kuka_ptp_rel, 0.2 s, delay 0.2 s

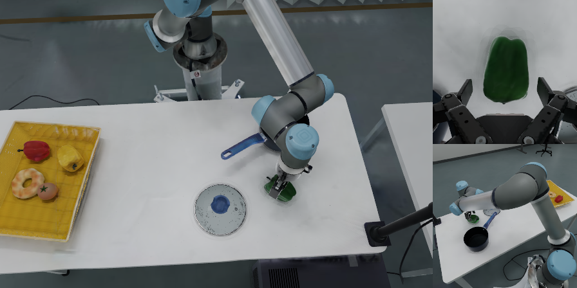R joints 152 -127 -82 -61 89 -21, 444 556 66, 0 0 -100, 99 -13 0, 88. Camera 833 543 1022, -39 -22 -89, -46 89 -2

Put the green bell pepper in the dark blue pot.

PTP_REL {A1 0.01, A2 -0.37, A3 -0.29, A4 0.66, A5 0.00, A6 0.01}
